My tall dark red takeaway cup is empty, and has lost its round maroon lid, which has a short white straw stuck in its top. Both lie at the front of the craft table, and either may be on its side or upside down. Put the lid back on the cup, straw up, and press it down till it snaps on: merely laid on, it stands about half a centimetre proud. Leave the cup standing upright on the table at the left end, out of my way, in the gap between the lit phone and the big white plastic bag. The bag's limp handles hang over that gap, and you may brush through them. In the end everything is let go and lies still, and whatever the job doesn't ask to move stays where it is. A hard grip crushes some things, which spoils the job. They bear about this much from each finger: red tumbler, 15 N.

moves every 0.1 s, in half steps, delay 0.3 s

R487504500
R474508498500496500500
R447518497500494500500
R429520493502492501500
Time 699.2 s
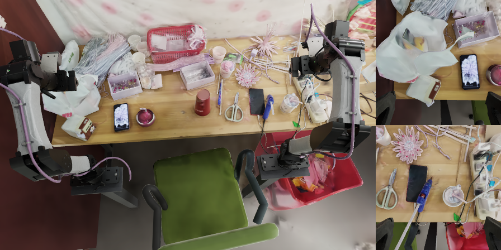C564 R607684394497590543600500507090 L386680379497587549600500506090

R434514494504494501500
R435512495507498501500
R433514498507500501500
R424518497504498501500
R423518498504498501500
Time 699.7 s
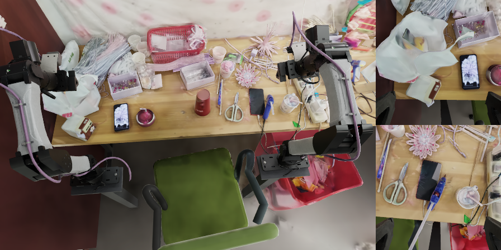C564 R595689394493591541599500516090 L386680379497587549600500506090

R424518499507500501500
R426522501504500501500
R425524502504500501500
R424524504504500501500
R422528505504500501500
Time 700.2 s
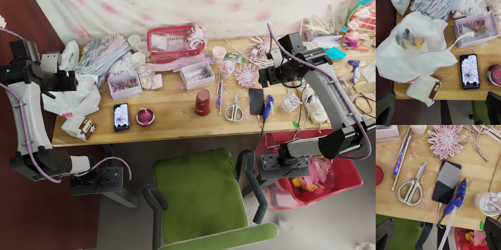C564 R578694392490591541597500524090 L386680379497587549600500506090

R422526505504500501500
R421526507504500501500
R419526506504498501500
R421526504504498501500
R419526503504498501500
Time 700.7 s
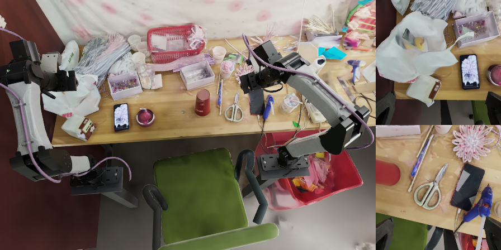C564 R561700390487591540595500531090 L386680379497587549600500506090

R419524503504498501500
R417522506506498502500
R415518508508496503500
R414508509509496505500
R436496514509498505500
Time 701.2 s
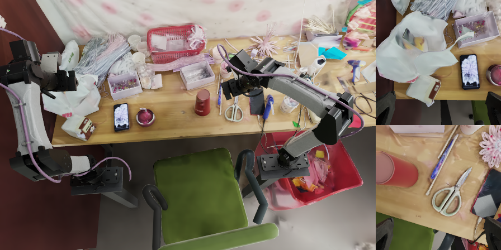C564 R545707389486591538593499537090 L386680379497587549600500506090

R443492514509500505500
R450494512508500503500
R450496509508500503500
R454498507506498502500
R462496506506500502500
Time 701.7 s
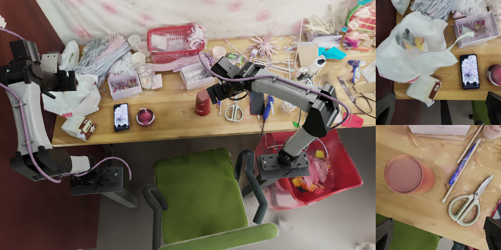C564 R533712388484591538591499541090 L386680379497587549600500506090

R468492508508500503500
R471492508506500502500
R474492508505500504500
R473492509
R474492508
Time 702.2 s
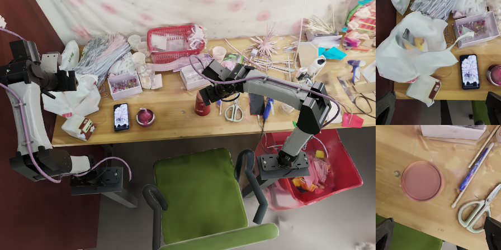C564 R525714388483591538590499544090 L386680379497587549600500506090

R475492506
R481490505
R486488505
R488488506
R489488507
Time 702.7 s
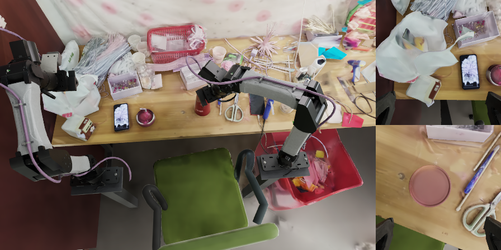C564 R522715388482591538590499544090 L386680379497587549600500506090

R489488507
R491488505
R492490504
R498496503
R500498503
hold
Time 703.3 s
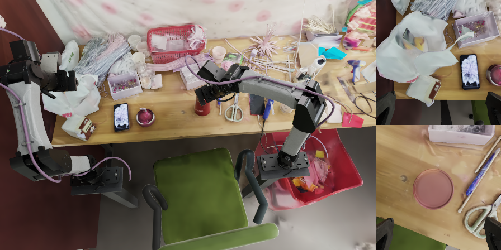C564 R521714389481590540590500544090 L386680379497587549600500506090

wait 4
R496516502
R491532505
R483560515
R481576518
R486570515
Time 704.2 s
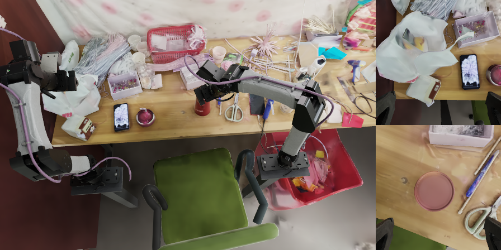C564 R520714389481589540590499543090 L386680379497587549600500506090

R489560517
R490546520
R491544518
R496546518
R502542514
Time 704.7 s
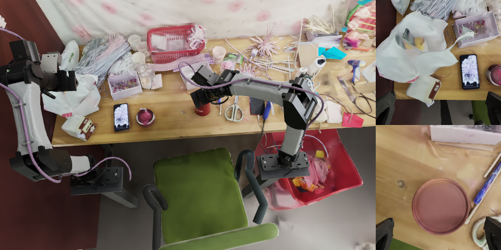C564 R516725392482590540590499543090 L386680379497587549600500506090

R501534511
R503532510
R504532508
R505534506
R505534506
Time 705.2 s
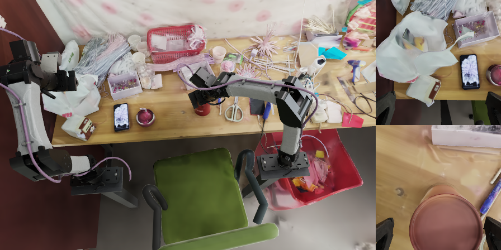C564 R514730395481589541590499543090 L386680379497587549600500506090

R508530503
R509526502
R508520499
R510520497
R510520497
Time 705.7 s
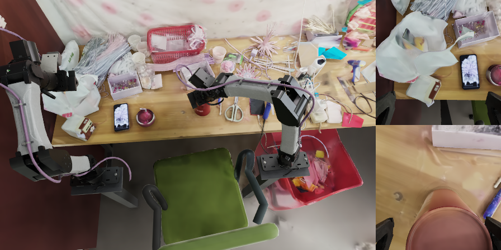C564 R513733396481589542590499543090 L386680379497587549600500506090

R510520497
R510516497
R505510496
R500504497
R497502498
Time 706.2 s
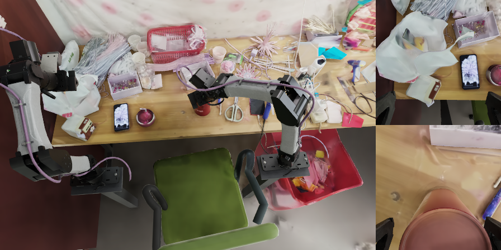C564 R514734396482589541590499543090 L386680379497587549600500506090

hold
hold
hold
hold
R501500498501500498495
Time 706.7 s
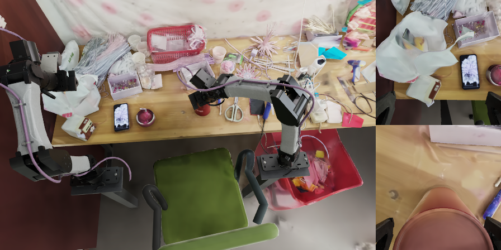C564 R514735396481590540590499544090 L386680379497587549600500506090

R501500498501500498495
R500500500501500498494
R501500498501500498494
R502500501501500498494
R502498501500500500494
R502498501500500500494
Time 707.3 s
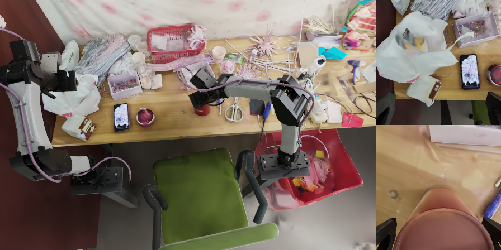C564 R514735396481590540590499544083 L386680379497587549600500506090

R502498501500500500494
R501500498500500500494
R501498498500500500494
R500500500500500500494
R500498500500500500494
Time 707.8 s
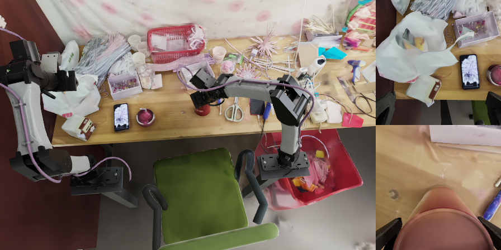C564 R514735396481590540590499544072 L386680379497587549600500506090

R500498500
hold
hold
hold
hold
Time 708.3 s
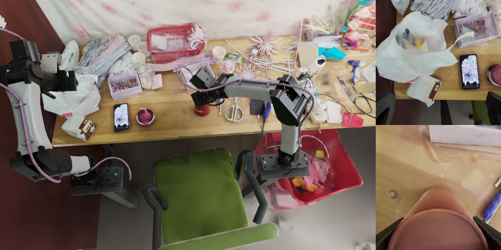C564 R515735396481590540590499544064 L386680379497587549600500506090

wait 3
R500490500 L505502504501498496500
R500480500 L509504507499494492500
R498456499 L521508516498488480500
R496434499500500503500 L533514526497480472500
R478420503502502514500 L545516533494474462500
R462416506502506527500 L550512537495470458500
R445426505501510541500 L552510538494466455500
R429432506501514554500 L553506539494464455500
R416434510501516564500 L556502539494464455500
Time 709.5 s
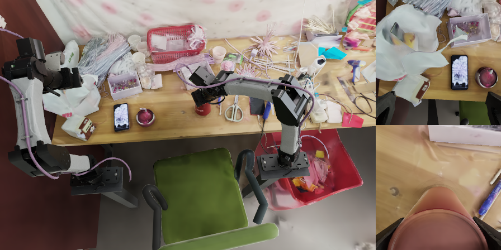C564 R515731396483591538590498544064 L390683382503589545598488515090

R407434512502516570500 L557502537493464457500
R404436509502516570500 L559502535490462457500
R403436508502516572500 L560502534488462457500
R397430509503516574500 L558504533485462458500
R395430507502516575500 L559504531484462459500
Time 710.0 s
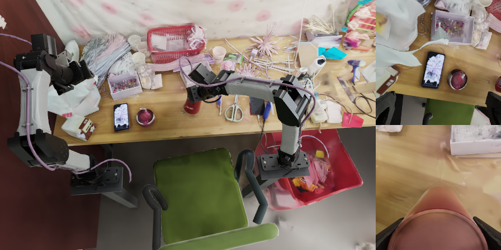C564 R505728396466586538591521536064 L400687388517590540587467536090

R396426510502516575500 L559506528481462460500
R395430512502514575500 L562504525480462461500
R397436511501514574500 L562506525477462462500
R399444510501514574500 L563506524475464463500
R400446508499514573500 L562508521473464463500
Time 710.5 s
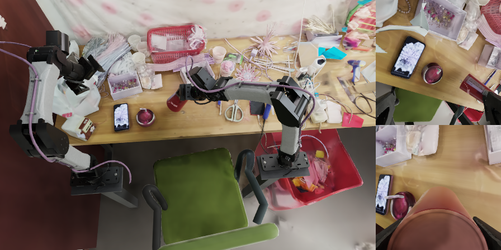C564 R493725397446573541584547527064 L409691392528590534570456556090

R403440508501514574500 L563508516471464465500
R403432511501514577500 L565508515470462467500
R407426512501516577500 L564506512469464468500
R433428511505514562500 L547502511477472477500
R439424513506514558500 L544502509476474479500
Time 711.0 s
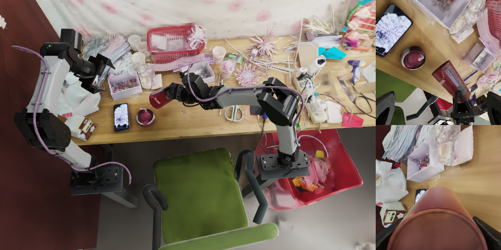C564 R477723397427551546564575517064 L421695395540588526545457578090

R442412516507514559500 L542502508478476480500
R442412516507512556500 L542502508478478480500
R452418513508510549500 L539504505478480483500
R463420509508508542500 L535502504479482484500
R470420509509506537500 L532500502483484486500
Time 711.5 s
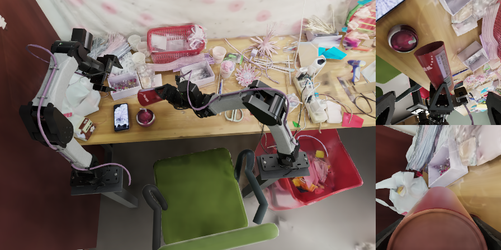C564 R467724398421534550545589511064 L430698396547586519526465590090

R473424509510506533500 L530498501484486488500
R474430508509504530500 L527498501486488489500
R476434504508504526500 L526500502485490491500
R479438504507502523500 L526502502485490491500
R479438504507502523500 L522500502489492491500
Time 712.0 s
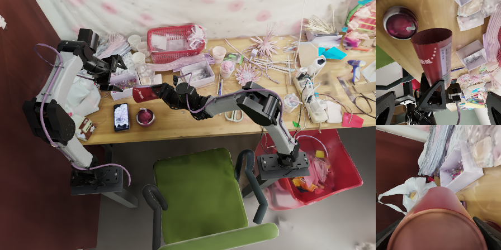C564 R463721399419526553536593509064 L435699396551584516514474595090

R482440504508502522500 L515498497492496494500
R482442504508502522500 L512496497494498495500
R485448503508500519500 L511498496495498496500
R489462501506500515500 L510498497
R494478501503500510500 L510498497
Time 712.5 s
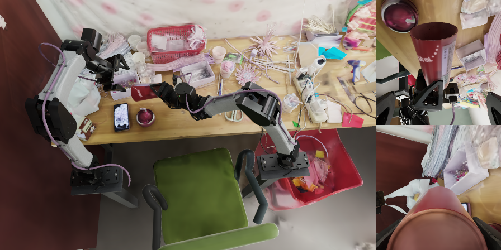C564 R462720399419524554533594509064 L437700397553584514509478597090

R500492500 L507498498
L504498498
R500504500
R500506500
R501506498
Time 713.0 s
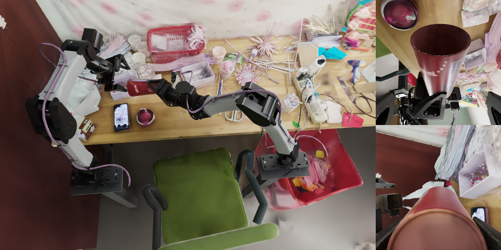C564 R460713399418514555524596512064 L438699397554583513508479598090

R501506498
hold
R501504498
R501504498
hold
R501504498
R501504498 L507516501498502499500
L515530504500502497500
L528556507499502494500
L534572509
L529560512
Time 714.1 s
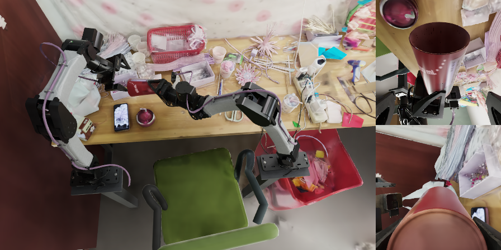C564 R460713399418514555524596512064 L438699397555583513508479598090

R500504500 L528546519
L525538520505498496500
L523540516
L520538513
L514532511
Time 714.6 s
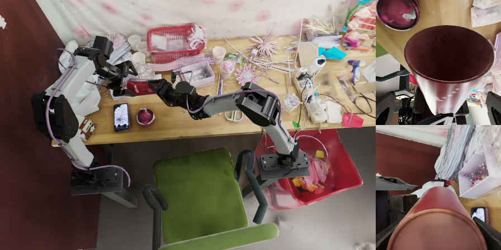C564 R460713399418514555524596512064 L444709397556582510509481598090

L511528509
L509526507
L509528505
L508530506
L506530505
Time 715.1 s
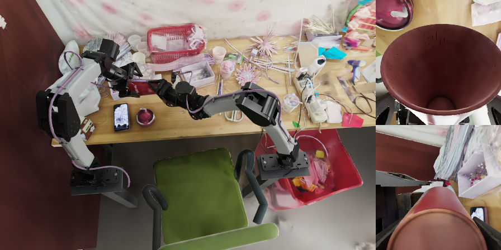C564 R460713399418515555525596512064 L448714398557581511509480598090

L502526504
L500520503
L497516500
L497516500
L496516499
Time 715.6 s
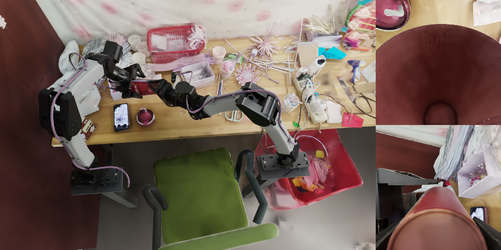C564 R460713399418515555525596512064 L450717399558581511509480598090

L496516499
L496512499
L496506502
L498502503
hold
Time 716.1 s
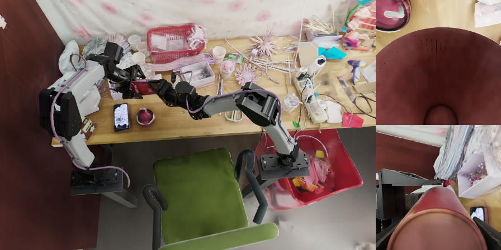C564 R460713399418515555525596512064 L450718399558581511509481598090

hold
hold
hold
L498500499500500500495
L498500499500500500495
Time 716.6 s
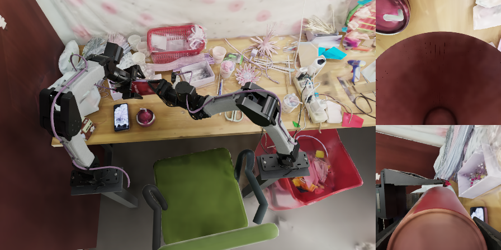C564 R460713399418515555525596512064 L450718399557581512508480598090

L498500499500500500494
L500500500500500500494
L500500500500500500494
L500500500500500500494
L500500500500500500494
L500500500500500500494
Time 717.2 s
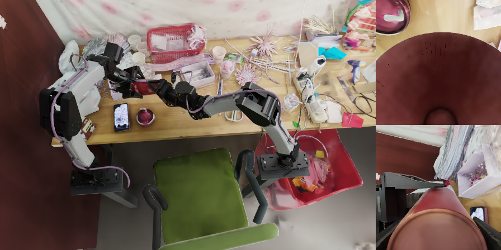C564 R460713399418515555525596512064 L450719399557582512508480598080

hold
hold
hold
L501500498500500500507
hold
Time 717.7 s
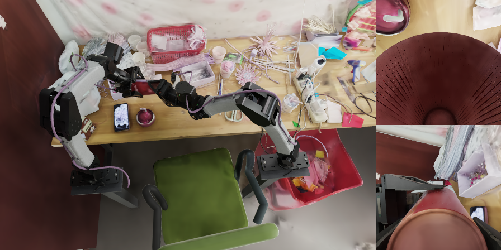C564 R460713399418515555525596512064 L450719399557582512508480598074

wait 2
R502500501500500500525
R500498500500500500525
R500500500500500500515
L502492501
L502494501
L502494501
R511500493 L502494501
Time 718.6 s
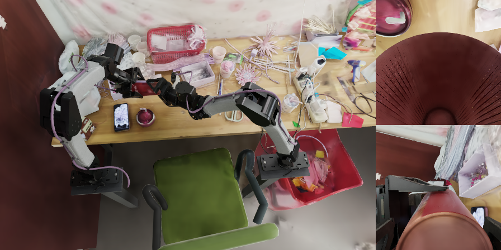C564 R460713399418514555524596512088 L450719399556582511508481598074

R520498488 L502494501
R545496472 L502494501
R568486459 L502494501
R554468463 L502494501
R556450467505500506500 L498496503503502502500
R563454468504502508500 L493496502506502505500
R573470465 L492498504505502506500
R577468466 L482502504511504516500
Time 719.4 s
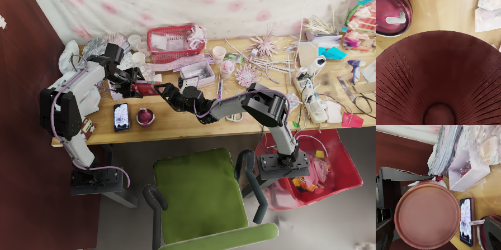C564 R468716394418518554527596511088 L450719399556582511508481598074

R579464470504502505500 L474504505516504525500
R577468473504502505500 L471504505518506526500
R564470479504502505500 L459504504521508534500
R555474485504502505500 L449504503526508541500
R537482491 L440506502528508549500
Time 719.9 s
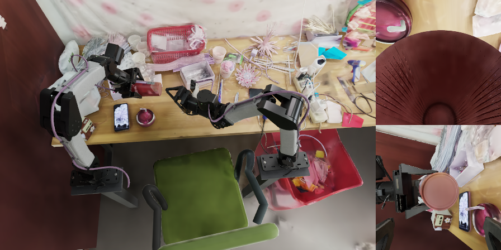C564 R480713388418517554527596511088 L448720399552584513510480597074

R525488494 L435508502529510553500
R516488499 L431510507530510556500
R513492500 L425514508530510556500
R513494500 L426514511529508558500
R513492500 L425512512530508559500
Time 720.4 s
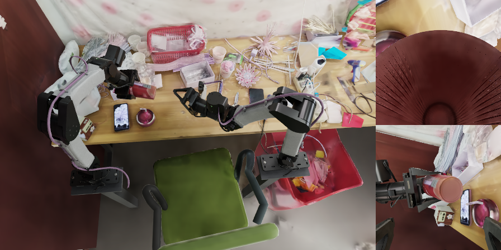C564 R488709384417515554525596512088 L441722399532592522521471593074

R513492500 L425506515530508559500
R509492502 L423502514530508559500
R505498504 L421496514532508560500
R502504501 L419492513530508562500
R500506500 L419490513529506563500
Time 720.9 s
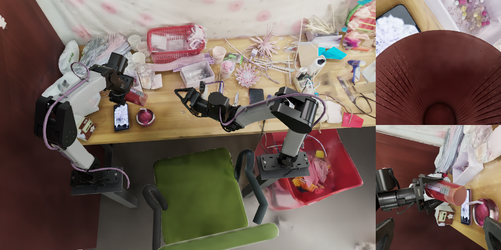C564 R489708384417514554524596512088 L430727398505595532536469588074

R500504500 L419490513529506563500
R498504499 L420490509528504565500
L419490506528502565500
L421482504527502567500
L420478501527500567500
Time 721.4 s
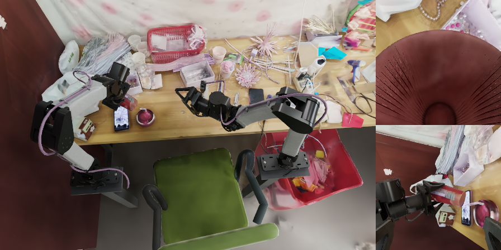C564 R490708384417514555524596512088 L418730396478588542550473582074

L422470495527498567500
L425466492527496567500
L427462489526494568500
L428462485526492568500
L434466481522492566500
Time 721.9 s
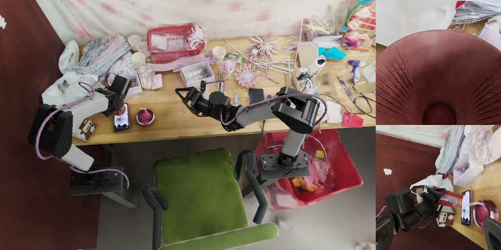C564 R490708384417514555524596512088 L407733393454573551560484578074

L439468480522490560500
L454478487520492549500
L465490493518492539500
L474494498514492531500
L480500500512492524500
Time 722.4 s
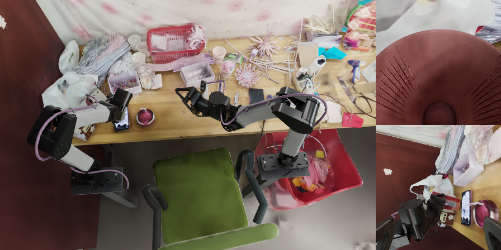C564 R490708384417514555524596512088 L397733388435552555563498577074

L484498501510494520500
L484500498509494517500
L482500496506494518500
L484500495506494518500
L484502495505494516500
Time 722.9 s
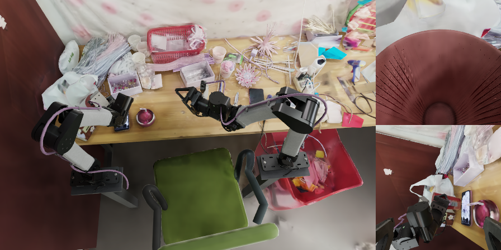C564 R490708384417514555524596512088 L395736388430544557563499578074

L485508493502494517500
L486508492499496514500
L487508490499496512500
L487508487497498510500
L487508487497498510500
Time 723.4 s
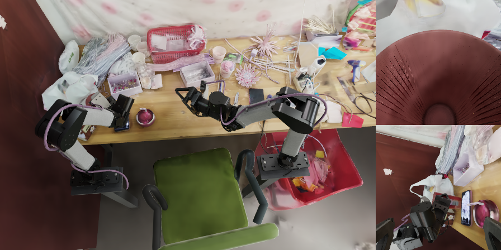C564 R490708384417514555524596512088 L395737389428540557562498578074

L489508489497498510500
L489508489495498509500
L489508489495498509500
L489508489494498508500
L490508490492498507500
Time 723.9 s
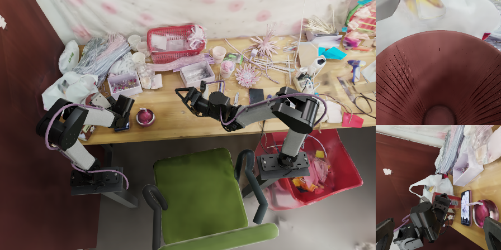C564 R490708384417514555524596512088 L395737389428538558562497579074

L493508492492500504500
L496506492493500502500
L498506493493500502500
L498506493494500501500
L498506496
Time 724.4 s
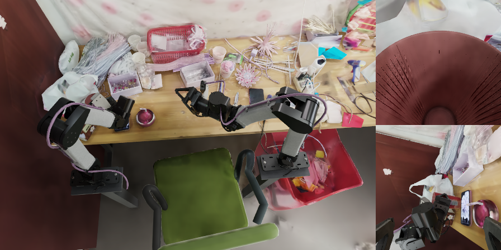C564 R490708384417514555524596512088 L394737389426535558561498579074

L500506497
L500506497
L501506498
L501504498
L501504498
L501504498
L501504498
L501504498
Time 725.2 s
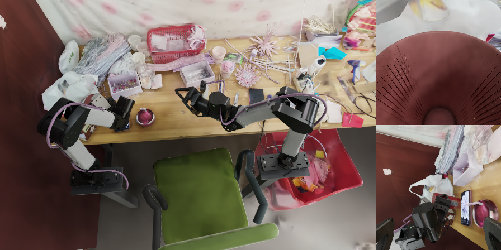C564 R490708384417514555524596512088 L393737388426535557561500579074

hold
hold
hold
L501502498497502500516
L501502498497502500516
L500496503503500500509
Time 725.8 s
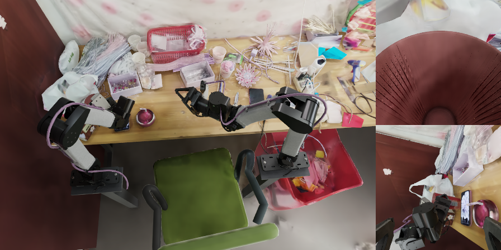C564 R490708384417514555524596512088 L393737388426535557560500580074

L504478518516498499500
L504474521518498499500
L504474521518498499500
L509470512517496501500
L513468503513496503500
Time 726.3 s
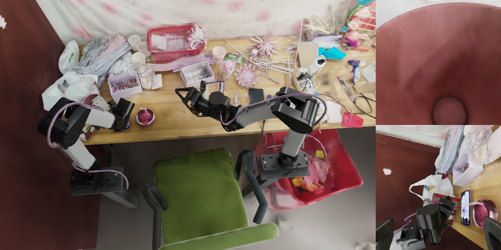C564 R490708384417514555524596512088 L393741386427541555562507578089

L527458488509498502500
L541450474
L555444462500504500500
L557446453492506504500
L536460457489504504500
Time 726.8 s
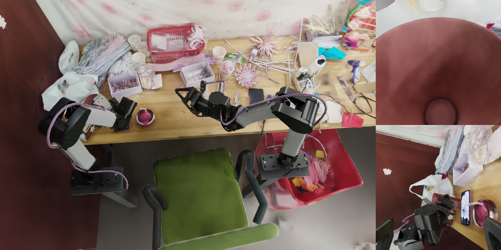C564 R490708384417514555524596512088 L397738387428539557563503578089

L535466459481510508500
L541468461474516508500
L555470469466526504500
L556476477462532503500
L537486485456534504500
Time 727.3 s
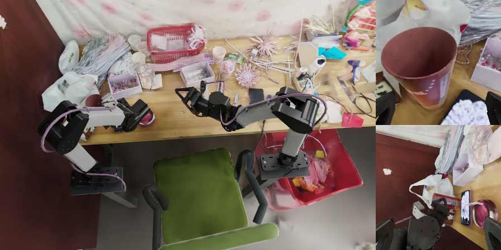C564 R490708384417514555524596512088 L408730383431540561568505573089

L532496495452538506500
L533500500452540506500
L537500508455542503500
L540500514456544501500
L539498515457544500500
